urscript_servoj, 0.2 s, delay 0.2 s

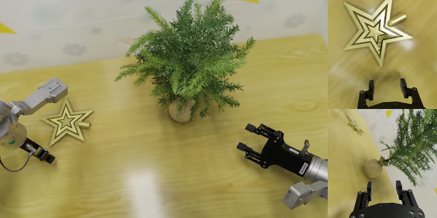R joints -19 18 13 -86 -27 -60 32, 368 -194 103, 64 77 -9, 49 -31 82, 46. L joints -37 44 46 -83 7 68 -64, 438 282 47, 7 -9 -99, -70 -71 1, 51. Camera 116 41 893, 41 -7 -91, -17 -99 0
servoj([-0.3299, 0.3218, 0.2204, -1.4945, -0.4797, -1.0466, 0.5639]) # right
rq_move(88) # right
servoj([-0.6512, 0.7713, 0.8073, -1.4437, 0.1205, 1.1817, -1.1188]) # left
rq_move(70) # left

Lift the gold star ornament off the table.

rq_move(94) # right
servoj([-0.8218, 0.5642, 0.9151, -1.1493, 0.1754, 1.1832, -1.1333]) # left
rq_move(73) # left
